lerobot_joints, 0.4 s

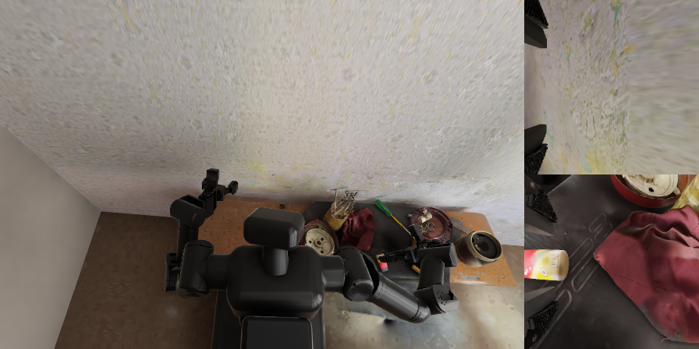R joints 26 -54 -22 -70 -15 27 85, 194 -534 36, 12 63 -77, 42 -73 -53, 60. L joints -3 19 10 -141 49 82 22, 484 226 238, 81 -14 -57, -16 -99 2, 82. Camera -175 32 1387, 51 1 -86, 2 -100 0
{"right_j1.pos": 25.7, "right_j2.pos": -54.3, "right_j3.pos": -22.1, "right_j4.pos": -70.2, "right_j5.pos": -14.6, "right_j6.pos": 27.2, "right_j7.pos": 84.7, "right_grip.pos": 73, "left_j1.pos": -3.1, "left_j2.pos": 19.2, "left_j3.pos": 9.9, "left_j4.pos": -140.6, "left_j5.pos": 49.4, "left_j6.pos": 81.6, "left_j7.pos": 22.0, "left_grip.pos": 100}

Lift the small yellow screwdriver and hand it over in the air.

{"right_j1.pos": 36.6, "right_j2.pos": -58.4, "right_j3.pos": -32.2, "right_j4.pos": -77.2, "right_j5.pos": -15.5, "right_j6.pos": 28.7, "right_j7.pos": 85.5, "right_grip.pos": 73, "left_j1.pos": -3.1, "left_j2.pos": 19.2, "left_j3.pos": 9.9, "left_j4.pos": -140.6, "left_j5.pos": 49.4, "left_j6.pos": 81.6, "left_j7.pos": 22.0, "left_grip.pos": 100}
